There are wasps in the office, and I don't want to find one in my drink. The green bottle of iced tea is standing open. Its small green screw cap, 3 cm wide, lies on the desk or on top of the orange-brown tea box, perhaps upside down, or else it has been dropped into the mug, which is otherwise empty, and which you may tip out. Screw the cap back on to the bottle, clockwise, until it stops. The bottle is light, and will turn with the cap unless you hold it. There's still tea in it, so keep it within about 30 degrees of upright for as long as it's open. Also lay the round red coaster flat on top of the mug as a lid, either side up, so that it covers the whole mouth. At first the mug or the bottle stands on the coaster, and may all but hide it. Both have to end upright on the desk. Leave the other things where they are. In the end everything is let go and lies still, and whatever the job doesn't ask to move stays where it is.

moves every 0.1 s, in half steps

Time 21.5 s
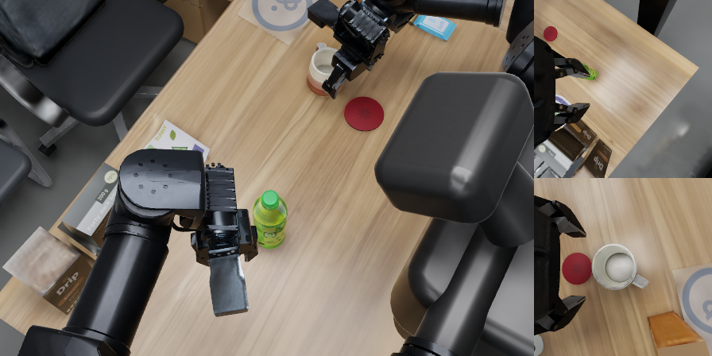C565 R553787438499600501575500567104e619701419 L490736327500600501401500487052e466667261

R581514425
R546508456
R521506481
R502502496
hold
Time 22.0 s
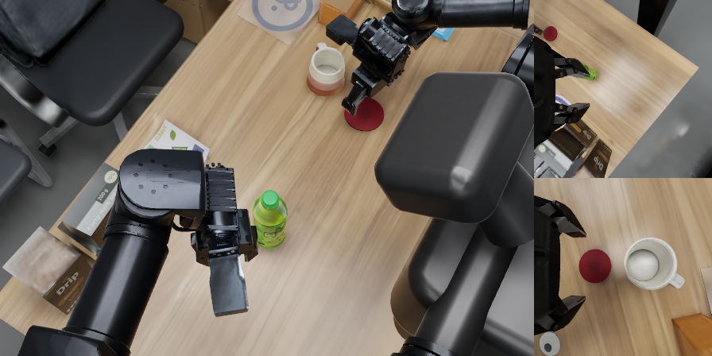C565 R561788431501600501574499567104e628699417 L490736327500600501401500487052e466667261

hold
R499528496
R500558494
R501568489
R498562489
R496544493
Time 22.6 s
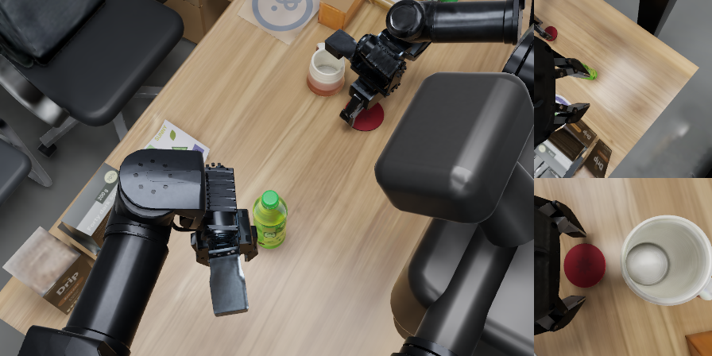C565 R562801431500600501574499567104e625704415 L490736327500600501401500487052e466667261

R497530494
R497514497500500500494
R499506496500500500494
R500502497500500500489
R500502497500500500489
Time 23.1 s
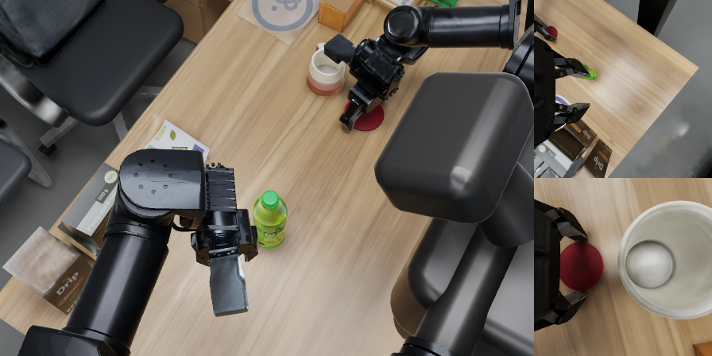C565 R561803431500600501574499567095e624706414 L490736327500600501401500487052e466667261

R500500497500500500489
R499500496500500500489
R499502496500500500489
R499504496500500500489
R500504494499500499494
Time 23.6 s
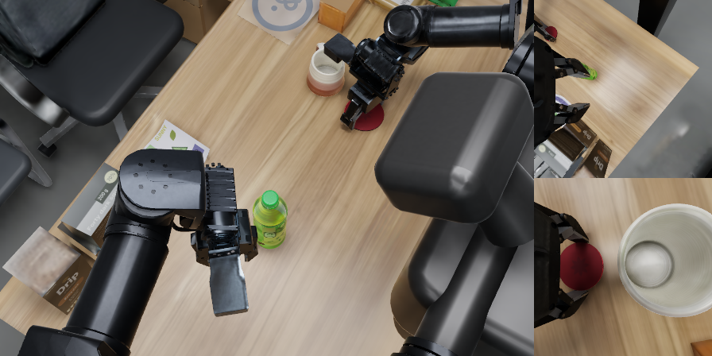C565 R561803431500600501574499567090e624706414 L490736327500600501401500487052e466667261

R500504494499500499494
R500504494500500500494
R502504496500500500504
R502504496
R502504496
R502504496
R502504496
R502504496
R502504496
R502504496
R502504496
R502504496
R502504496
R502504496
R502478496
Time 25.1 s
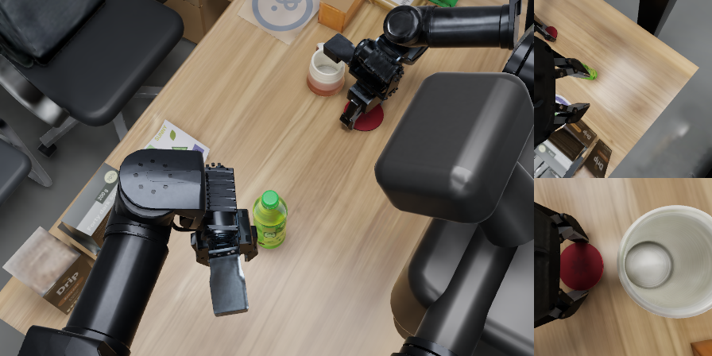C565 R561802430500600501574499567090e625705415 L490736327500600501401500487052e466667261

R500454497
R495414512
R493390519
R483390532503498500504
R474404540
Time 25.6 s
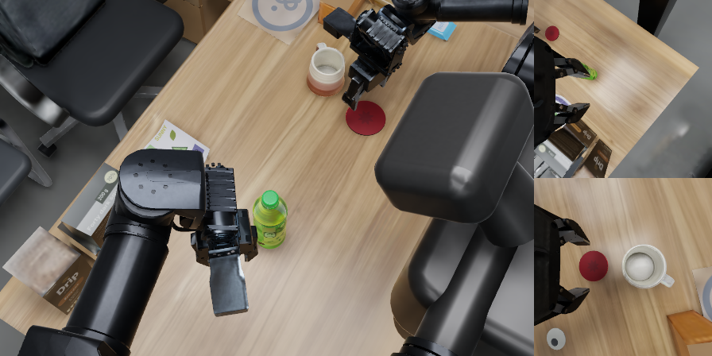C565 R559781432501600500574499567082e628697419 L490736327500600501401500487052e466667261

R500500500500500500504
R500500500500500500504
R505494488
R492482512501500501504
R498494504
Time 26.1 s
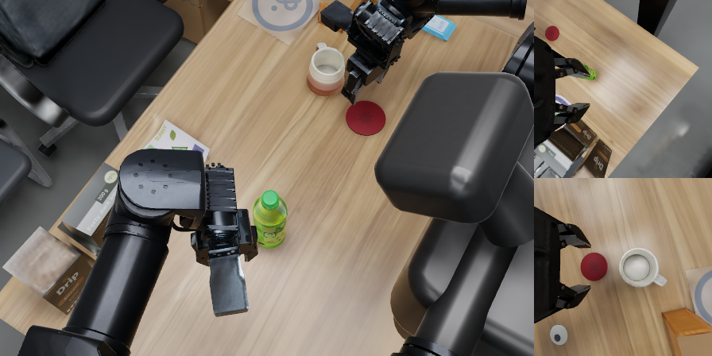C565 R558779432501600499574500567073e627696420 L490736327500600501401500487052e466667261

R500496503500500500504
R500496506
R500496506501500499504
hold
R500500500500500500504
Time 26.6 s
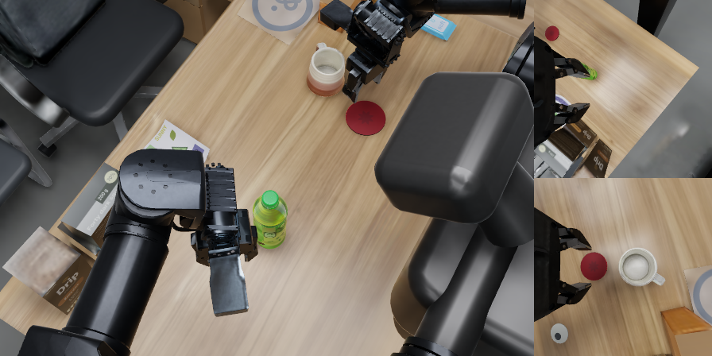C565 R558779433501600500574499567065e627696420 L490736327500600501401500487052e466667261

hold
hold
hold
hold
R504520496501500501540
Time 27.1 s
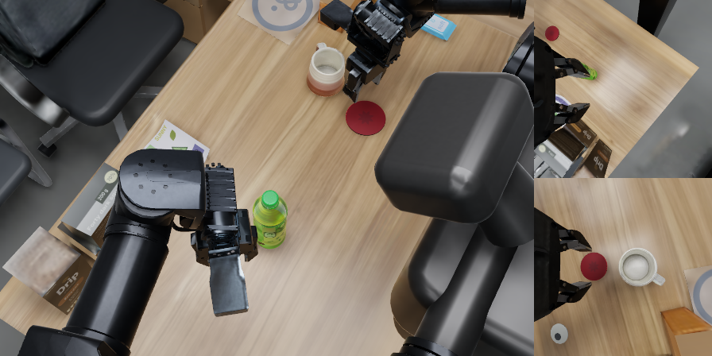C565 R558779433501600500574499567068e627696420 L490736327500600501401500487052e466667261

R509540489501500501540
R513558478500498500530
R513568475499498501512
R514574474
R517574474
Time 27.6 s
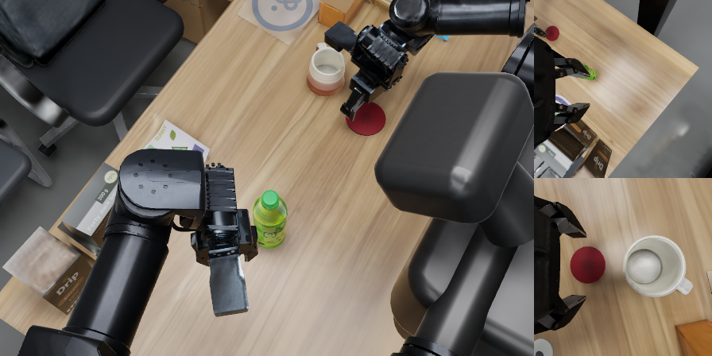C565 R561794430500600502573499568103e627702416 L490736327500600501401500487052e466667261

R510560478
R505548485
R499532493
R497520494
R496510496501500501494
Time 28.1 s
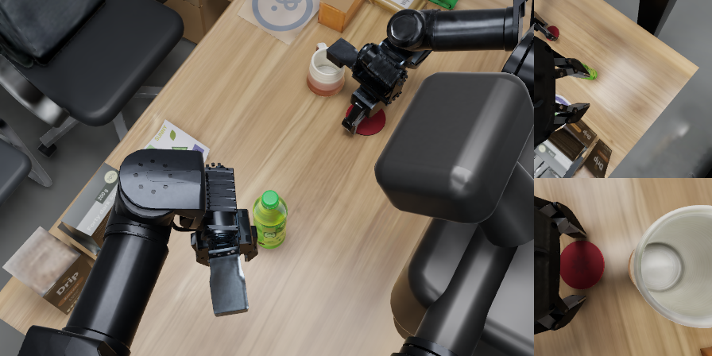C565 R563803428501600501574499568103e626706413 L490736327500600501401500487052e466667261

R497504497501500501494
R497502494500500500489
R497500497500500500489
R496500498499500501489
R499502499500500500489
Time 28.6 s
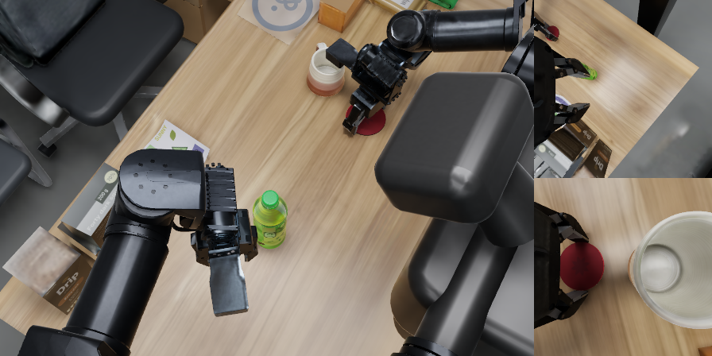C565 R562803428500600501574499568091e626706413 L490736327500600501401500487052e466667261

R501502499500500500489
R501502499500500500489
R501502499500502500494
R500502497500502500494
R502502496500500500494
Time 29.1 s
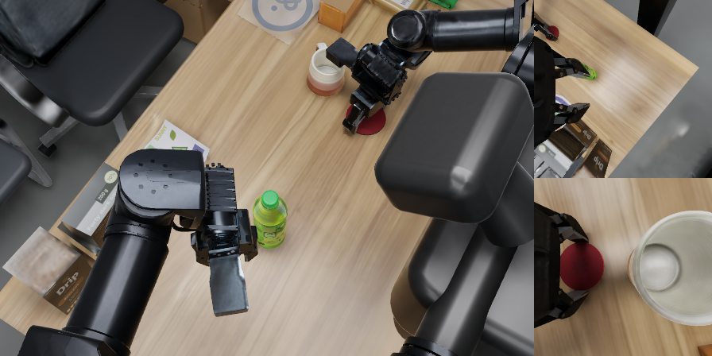C565 R562803428500600502574499567090e626706413 L490736327500600501401500487052e466667261

R502502496500500500504
R502502496
R503502497
R503502497
R502502496
R500502497
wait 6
R501498499
R501492499
R501476499
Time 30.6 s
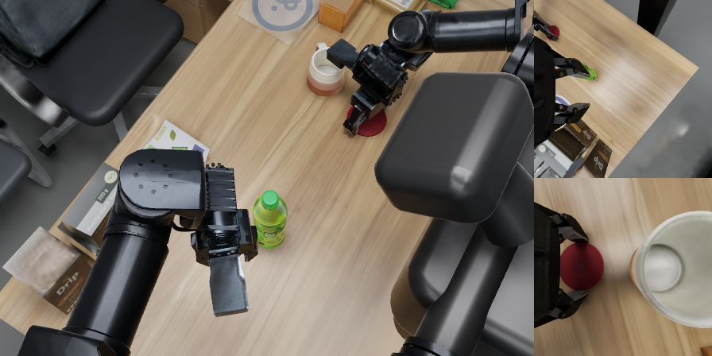C565 R563802427500600501574499567090e627705413 L490736327500600501401500487052e466667261

R498460504
R492434512
R491418516
R483408526
R480406531
